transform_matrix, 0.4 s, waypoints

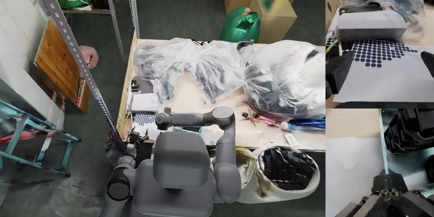R 497 -12 47, 37 -27 -89, -14 -96 23, 3. L 416 220 120, 95 -13 -28, -14 -99 -2, 88. Camera -125 46 1282, 52 3 -85, 7 -100 2
right matrix: 0.919 -0.143 0.368 0.497 -0.044 -0.963 -0.266 -0.012 0.393 0.229 -0.891 0.047; gripper: 0.003
left matrix: 0.274 -0.142 0.951 0.416 -0.056 -0.990 -0.132 0.220 0.960 -0.017 -0.279 0.120; gripper: 0.088

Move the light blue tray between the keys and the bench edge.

right matrix: 0.912 -0.104 0.397 0.473 -0.001 -0.968 -0.252 -0.167 0.410 0.230 -0.883 0.048; gripper: 0.000
